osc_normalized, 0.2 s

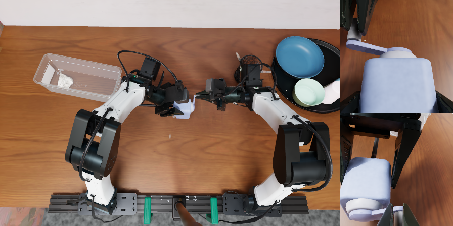R 363 -65 133, 14 91 -40, 99 -8 15, 7. L 336 -1 103, -6 -75 -65, -100 6 2, 57. Camera 32 43 895, 33 0 -94, 1 -100 1

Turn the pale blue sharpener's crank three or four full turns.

[0.023, 0.000, -0.053, -0.010, 0.025, 0.002, 0.85, 0.000, 0.000, 0.000, 0.000, 0.000, 0.000, 0.66]
